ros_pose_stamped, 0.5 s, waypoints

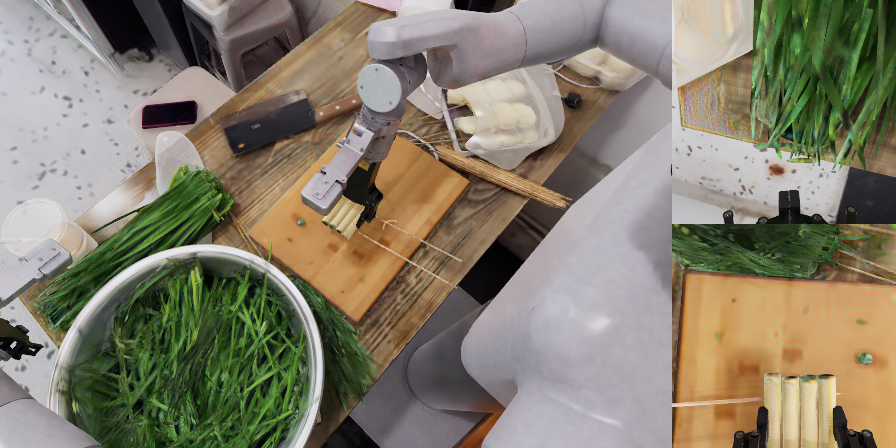R 337 9 87, -6 37 -93, 99 16 0, 49. L 570 512 66, 28 4 -96, -95 -14 -29, 0. Camera 141 236 751, 27 -27 -92, -72 -69 0
right_pose: {position: {x: 0.3373, y: 0.0091, z: 0.0870}, orientation: {x: -0.636, y: -0.748, z: -0.123, w: 0.143}}
right_gripper: {position: 0.0495}
left_pose: {position: {x: 0.5701, y: 0.5116, z: 0.0662}, orientation: {x: -0.747, y: 0.648, z: -0.095, w: 0.109}}
left_gripper: {position: 0.0000}

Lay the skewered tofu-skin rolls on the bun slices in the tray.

right_pose: {position: {x: 0.3498, y: -0.1098, z: 0.1307}, orientation: {x: -0.629, y: -0.759, z: -0.127, w: 0.111}}
right_gripper: {position: 0.0430}
left_pose: {position: {x: 0.5699, y: 0.5117, z: 0.0660}, orientation: {x: -0.747, y: 0.649, z: -0.095, w: 0.109}}
